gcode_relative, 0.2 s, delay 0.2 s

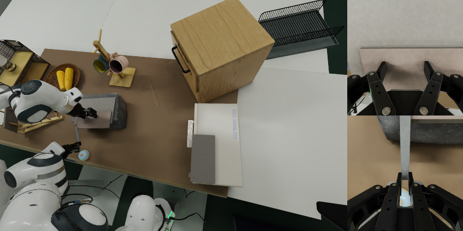R 272 100 97, 51 10 -85, 19 -98 0, 14. L 431 58 137, 1 -1 -100, 19 -98 1, 71. Camera 255 -583 921, 30 20 -93, 20 -97 -15

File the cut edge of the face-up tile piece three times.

T1 G91 G1 X4.4 Y-18.5 Z-1.1 A-0.3 B1.4 C-0.2 S0.0
T2 G91 G1 X0.0 Y0.0 Z0.0 A0.0 B0.0 C0.0 S70.4
